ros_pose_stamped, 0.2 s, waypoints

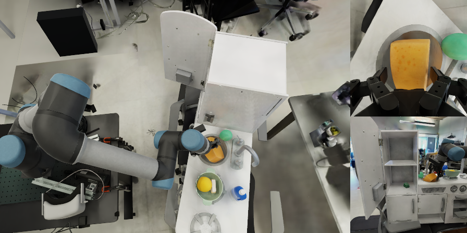R 809 2 123, 35 11 -93, 89 27 36, 74. Camera 633 -270 1133, 3 41 -91, 100 -7 0
pose: {position: {x: 0.8094, y: 0.0019, z: 0.1232}, orientation: {x: 0.586, y: 0.789, z: 0.149, w: 0.110}}
gripper: {position: 0.0742}

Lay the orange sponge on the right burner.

pose: {position: {x: 0.8133, y: 0.0039, z: 0.1191}, orientation: {x: 0.585, y: 0.789, z: 0.150, w: 0.112}}
gripper: {position: 0.0741}
